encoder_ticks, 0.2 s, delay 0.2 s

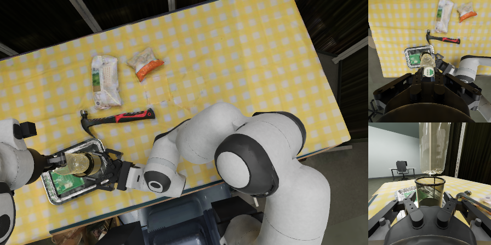R joints -13 57 44 -136 141 118 106, 367 216 60, 44 89 -9, 90 -44 -1, 77. L joints -11 -31 5 -144 3 113 -54, 380 214 331, -1 0 -100, 2 -100 0, 29. Camera 324 -108 973, 13 -3 -99, -24 -97 0
1905,2695,2553,503,3656,3391,3252,77,1926,1700,2102,406,2077,3338,1432,29

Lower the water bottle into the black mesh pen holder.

1905,2695,2553,503,3656,3391,3252,55,1940,1687,2105,396,2078,3337,1417,10
